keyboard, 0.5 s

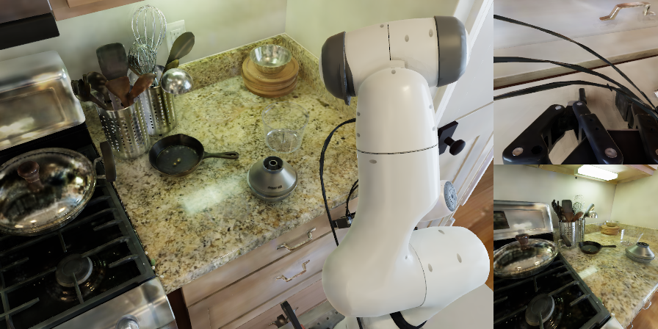R 270 975 700, -55 77 33, -78 -33 -53, 40. Camera 859, 0 72 69, 100 0 0

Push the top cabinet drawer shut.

> d26 r31 s39 k6 l4
